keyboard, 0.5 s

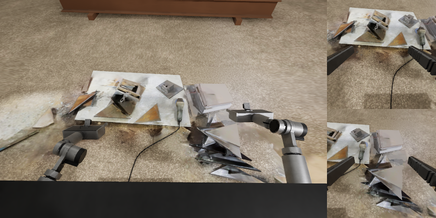R 394 695 494, 0 69 72, 100 -1 0, 92. L -373 748 441, 2 68 73, 100 -2 -1, 92. Base. Camera 1272, -1 81 59, 100 1 0

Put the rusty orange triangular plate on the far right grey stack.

B 25 3 0.9
